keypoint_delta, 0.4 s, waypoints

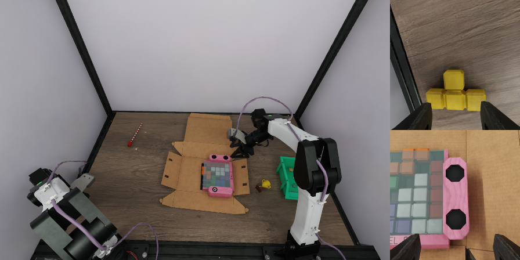R 183 703 522, -62 78 4, 8 2 100, 55. L -439 746 304, -10 95 28, 94 18 -27, 37. Camera 804, 1 73 68, 100 -1 0

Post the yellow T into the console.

R500500500499499496500499505 L498541512497500502488496499
